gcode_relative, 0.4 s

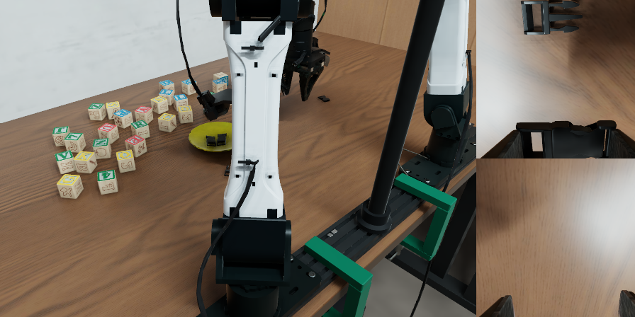R 308 -165 87, -5 -1 -100, -99 -14 5, 50. L 235 24 65, -2 2 -100, 67 -74 -2, 42. Camera -212 458 456, 62 -54 -56, -65 -76 0

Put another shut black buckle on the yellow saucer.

T1 G91 G1 X-1.0 Y-0.4 Z0.0 A-0.1 B0.3 C0.0 S50.1
T2 G91 G1 X56.7 Y6.5 Z0.8 A0.1 B0.1 C1.1 S35.9
